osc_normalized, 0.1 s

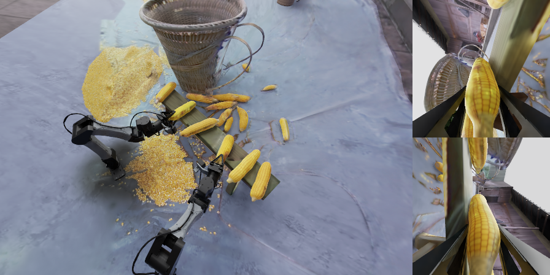R 487 -106 277, 86 51 3, -3 -1 100, 46. L 444 274 267, 100 7 2, 4 -22 -97, 51. Camera 189 -399 1102, 32 44 -84, 81 -58 0

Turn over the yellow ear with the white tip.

[-0.001, 0.003, 0.011, 0.000, 0.000, 0.000, 0.98, 0.001, 0.000, -0.013, -0.002, 0.009, 0.003, 0.80]
